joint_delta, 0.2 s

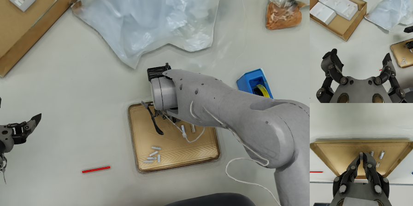R joints -155 97 118 -71 87 30 34, 441 -43 20, 0 0 -100, 2 -100 0, 7. L joints 81 -52 -111 -125 37 -5 -75, 457 340 262, 78 -22 -59, -28 -96 -1, 121. Camera 192 43 1201, 24 -4 -97, -16 -99 0

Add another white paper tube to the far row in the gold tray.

R495500498502499498497494
